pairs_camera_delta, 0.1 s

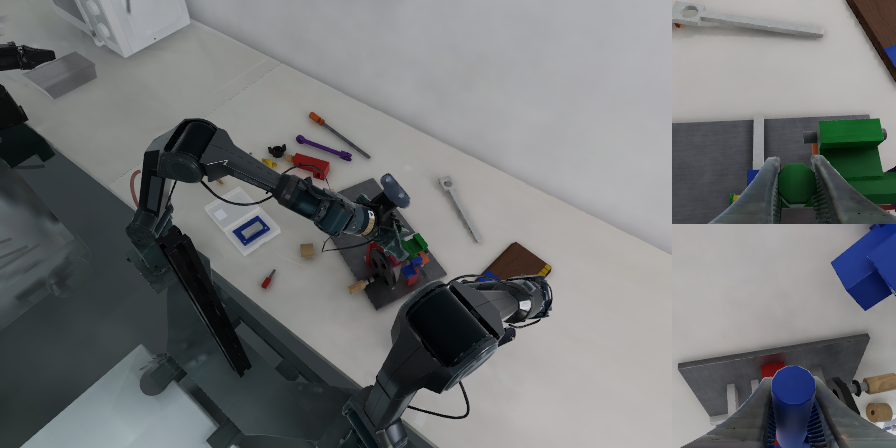R 216 154 885, -37 19 91, -87 27 -41, 17. L 136 13 942, 63 14 76, 47 72 -52, 18. Camera 907, 0 -58 -81

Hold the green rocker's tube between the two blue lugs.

R: position x=+1 y=-1 z=+0 rotation rx=+0.3 ry=-0.3 rz=-0.2 grip=-17 | L: rotation rx=+0.0 ry=+0.1 rz=+0.1 grip=+15
